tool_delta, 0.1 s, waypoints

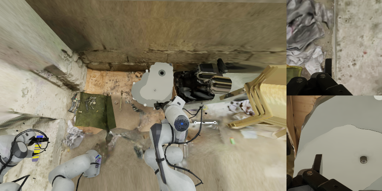R 143 847 191, -6 87 48, -99 1 -14, 88. L -784 1029 -69, 0 100 0, -100 0 0, 64. Camera 1236, 0 96 27, 100 0 0

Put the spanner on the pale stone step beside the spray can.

L450417507502499499499
